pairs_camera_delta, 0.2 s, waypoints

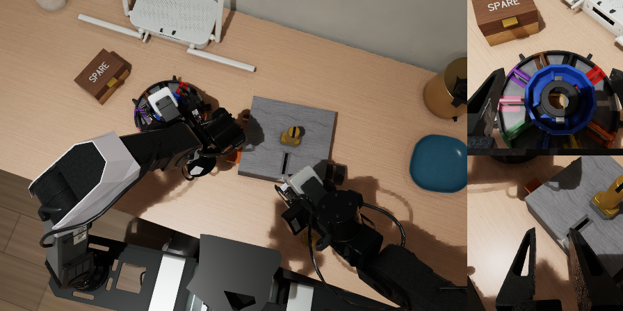R 98 54 774, -50 -47 73, 78 -61 15, 27. L -146 -106 850, -46 -64 62, 85 -52 11, 94. Camera 929, 0 -22 -98

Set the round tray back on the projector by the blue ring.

R: position x=+0 y=+0 z=+0 rotation rx=+0.1 ry=+0.0 rz=+0.0 grip=+1 | L: position x=+5 y=+2 z=+13 rotation rx=+0.4 ry=-2.1 rz=-0.5 grip=+1
